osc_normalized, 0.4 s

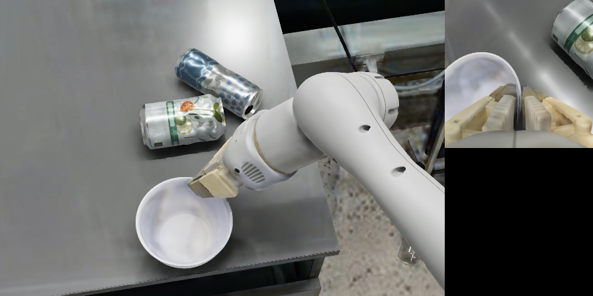R 602 -4 60, 12 64 -76, 83 -48 -27, 6. Camera 171 22 938, 48 -6 -87, -13 -99 0

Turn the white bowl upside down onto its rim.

[0.001, -0.001, 0.162, 0.000, 0.000, 0.000, 1.00]
